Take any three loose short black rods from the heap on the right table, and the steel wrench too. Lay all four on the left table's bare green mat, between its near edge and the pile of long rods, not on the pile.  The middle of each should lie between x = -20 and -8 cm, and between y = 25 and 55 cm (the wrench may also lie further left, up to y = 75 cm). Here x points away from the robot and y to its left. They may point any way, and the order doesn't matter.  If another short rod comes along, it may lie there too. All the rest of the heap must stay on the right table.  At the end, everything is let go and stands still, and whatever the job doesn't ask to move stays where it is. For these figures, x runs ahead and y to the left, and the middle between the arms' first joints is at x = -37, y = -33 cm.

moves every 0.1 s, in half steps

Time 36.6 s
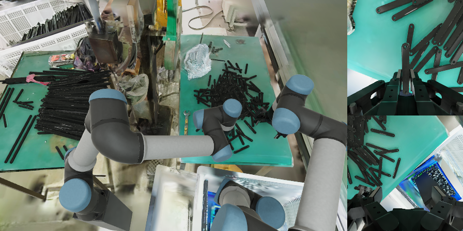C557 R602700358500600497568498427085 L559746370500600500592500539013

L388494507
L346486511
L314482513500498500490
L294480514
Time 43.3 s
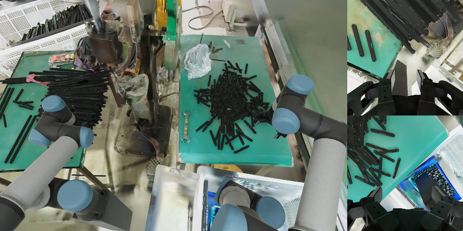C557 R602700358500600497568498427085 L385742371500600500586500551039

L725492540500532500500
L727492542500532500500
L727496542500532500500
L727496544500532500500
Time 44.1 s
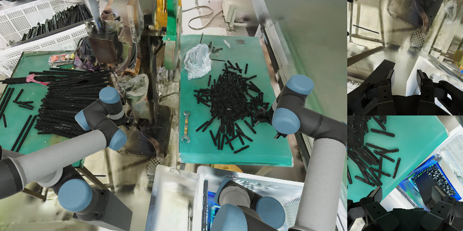C557 R602700358500600497568498427085 L438742382500600500597500526039

L731506542500534498500
L731508542500532500500
L731510544502532500500
L731512544502532500500
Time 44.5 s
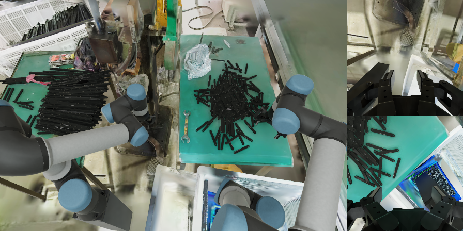C557 R602700358500600497568498427085 L465742387500600500599500513039

L729512544502532500500
L729514544500530500500
L727514542500528500500
L725516542500524500500
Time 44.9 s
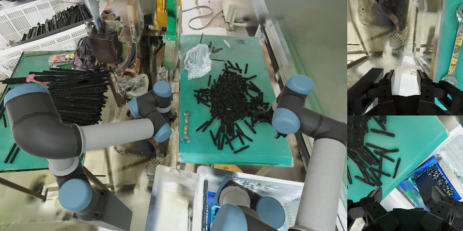C557 R602700358500600497568498427085 L492744393500600500600500500039

L701514536500520500500
L674514530500516500500
L634512522500512500500
L599508516500508500500
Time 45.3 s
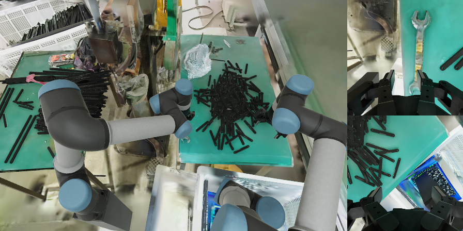C557 R602700358500600497568498427085 L513745397500600500600500493039

L565506508
L538504504
L522502501
L514502499
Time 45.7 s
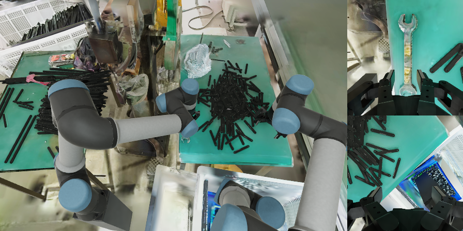C557 R602700358500600497568498427085 L518746398500600500600500492039

L508500498
L508500498
L506500498
L504500498
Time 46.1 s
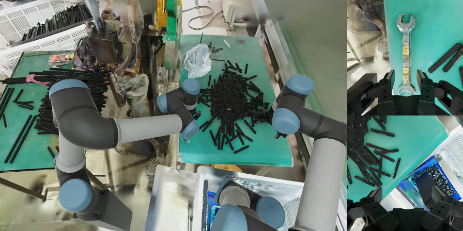C557 R602700358500600497568498427085 L519746398500600500600500492039

hold
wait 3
L500520508
L501538516
L501562518
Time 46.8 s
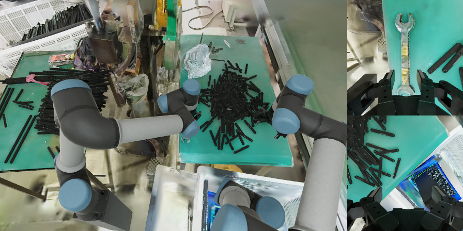C557 R602700358500600497568498427085 L520748398500600500600500491039

L501578516
L499576512
L496570508
L494554506
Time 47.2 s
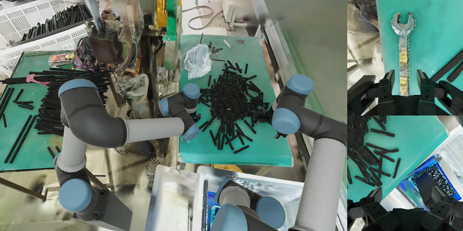C557 R602700358500600497568498427085 L520756400500600500600500491039

L494542504
L494528504
L494518502
L494510502
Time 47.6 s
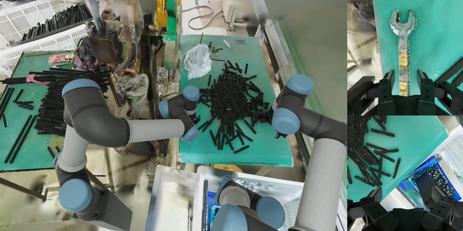C557 R602700358500600497568498427085 L520760400500600500600500491039

L494506502
L494504502
L494504502
L494504502500500500461
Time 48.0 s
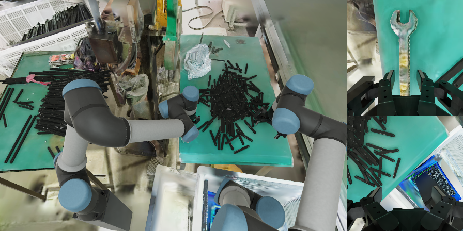C557 R602700358500600497568498427085 L520760400500600500600500492039

L496504502500500500461
L498502502500500500461
hold
L500492500500500500469
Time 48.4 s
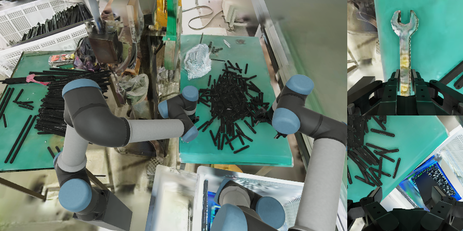C557 R602700358500600497568498427085 L520760400500600500600500492018

L500484500500500500482
L500462498500500500482
L502442500500500500482
L504428500
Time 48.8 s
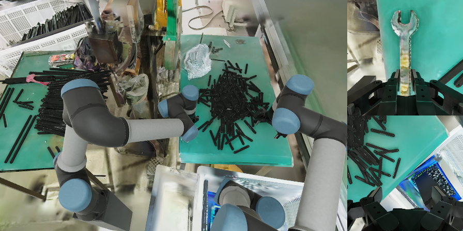C557 R602700358500600497568498427085 L519758400499600500600501492019

L504422500
L506430502
L506440502
L506454502
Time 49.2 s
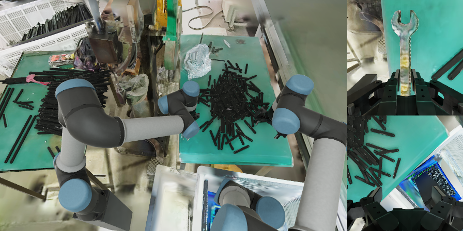C557 R602700358500600497568498427085 L519752400499600500600501492019

L506466502
L506474502
L506480502
L504484500
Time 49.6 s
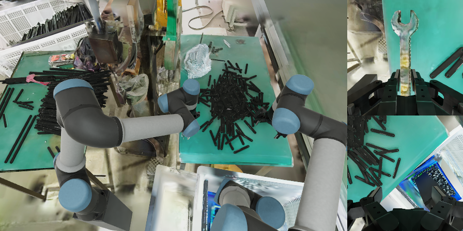C557 R602700358500600497568498427085 L519749400499600500600501492019

L504490500
L502494500
hold
hold
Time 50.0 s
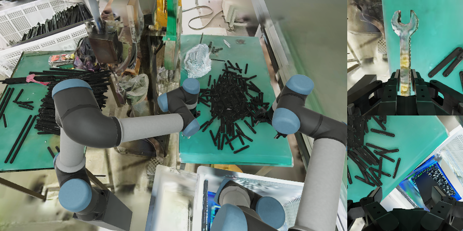C557 R602700358500600497568498427085 L520748400500600500600500492019

L500504498
L500504498
L500504498
L500504498
L500504498
L500504498
L500504500
hold
L468500494
L435498490
L383490481500498500490
L340482478500494500490
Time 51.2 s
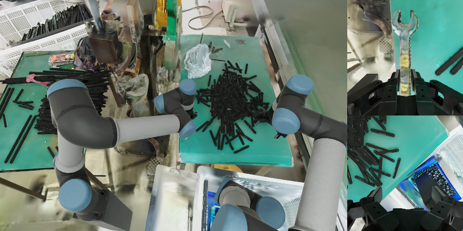C557 R602700358500600497568498427085 L515748399499600500600500491019

L308478472500490498490
L288476469500486498490
L276476468500482498490
L272476466500478498490
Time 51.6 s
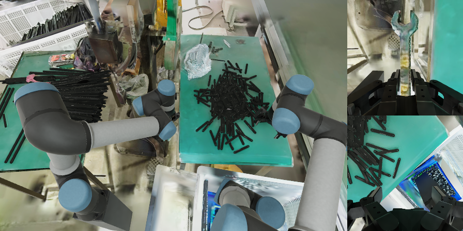C557 R602700358500600497568498427085 L489745395500600500600500497019

L267478464500474500490
L267478464500472500490
L267480464500470500490
L267482462500468500490
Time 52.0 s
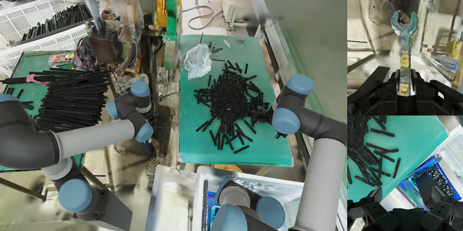C557 R602700358500600497568498427085 L461743391500600500600500508019

L267484462500468500490
L267484462500468500490
L267486462500468500490
L267488460500468500490
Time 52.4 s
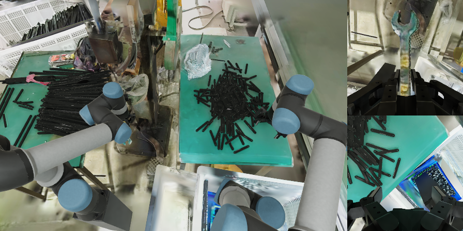C557 R602700358500600497568498427085 L434741387500600500598500521019

L267490460502466500490
L267492460502466500490
L265494460502466500490
L265496458500468500490
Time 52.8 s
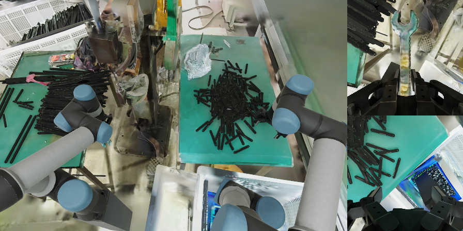C557 R602700358500600497568498427085 L409740383500600500594500533019

L265500458500468500490
L267502458500468500490
L267506458500468500490
L267508458500468500490
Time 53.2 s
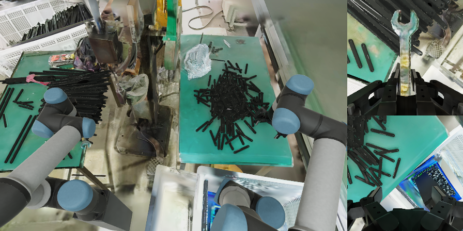C557 R602700358500600497568498427085 L378741378500600500588500547019

L267512458500468500490
L267512460500470500490
L267518460500472500490
L267524460500476500490
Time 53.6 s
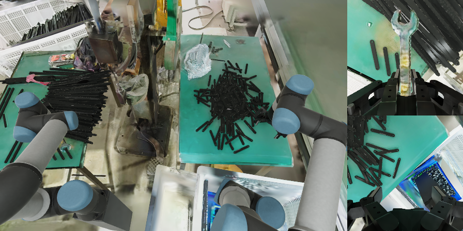C557 R602700358500600497568498427085 L351742374500600500582500557019

L271544462500480500490
L275562462502484500490
L304594466502488500490
L330620470502492500490
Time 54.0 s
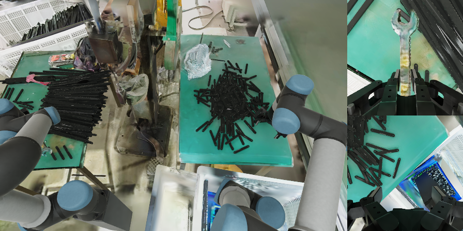C557 R602700358500600497568498427085 L325750370500600500578500563019

L378632477
L419634485
L451614491
L474592494
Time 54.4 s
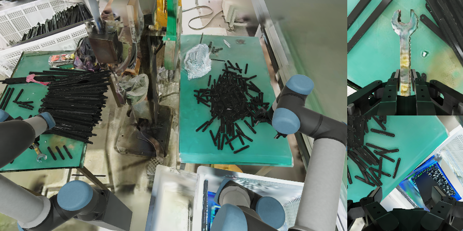C557 R602700358500600497568498427085 L313765368500600500577500564019

L488568495
L494548496
L498530496
L498518498
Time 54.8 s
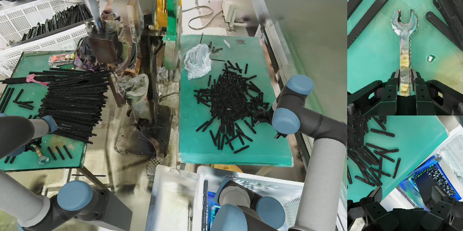C557 R602700358500600497568498427085 L312771368500600501577500564019

L498512498500500498514
L498508498500500498514
L498504496500500500514
L498502498500500500514
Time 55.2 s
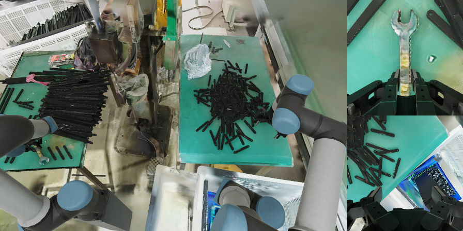C557 R602700358500600497568498427085 L312772367500600500577500564026

L498500498500500500514
hold
hold
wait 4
L500468502
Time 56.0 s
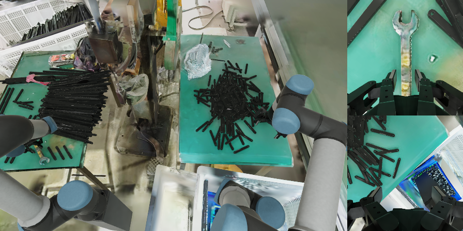C557 R602700358500600497568498427085 L312772367500600500577500564033

L500434502
L500380502500500500513
L500336502500500500513
L500326502500500502539
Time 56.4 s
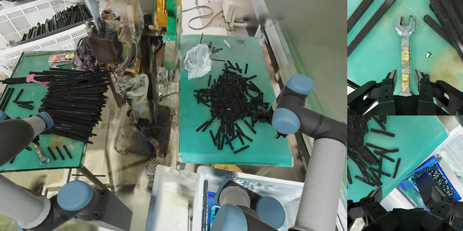C557 R602700358500600497568498427085 L312764367501600500577500564033

L500328500500500502539
L502362500500500502540
L502394500500500502539
L502430502502500500532
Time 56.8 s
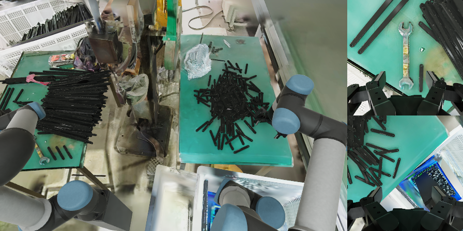C557 R602700358500600497568498427085 L312745367500600499577500564069

L502458502502500500516
L500476502502500500510
L500486502
L500490502
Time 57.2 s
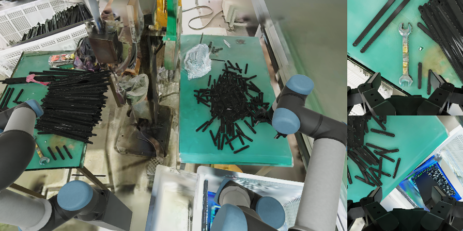C557 R602700358500600497568498427085 L312741367501600500577500564085

L500492502
L500494502
hold
hold
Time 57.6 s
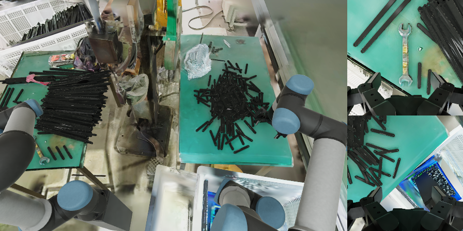C557 R602700358500600497568498427085 L312740367500600500577499564085

hold
hold
hold
hold
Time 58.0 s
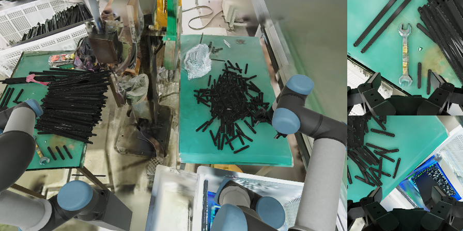C557 R602700358500600497568498427085 L312740367500600500577499564085

hold
hold
hold
hold
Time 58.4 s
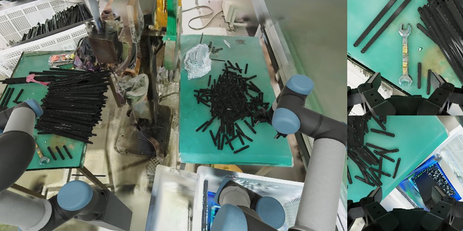C557 R602700358500600497568498427085 L312740367500600500577499564085

hold
hold
hold
hold
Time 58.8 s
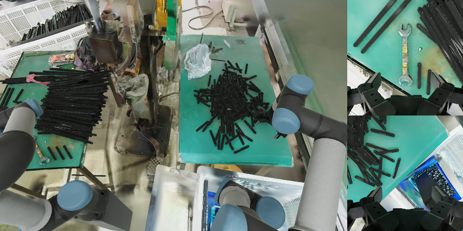C557 R602700358500600497568498427085 L312740367500600500577499564085

done
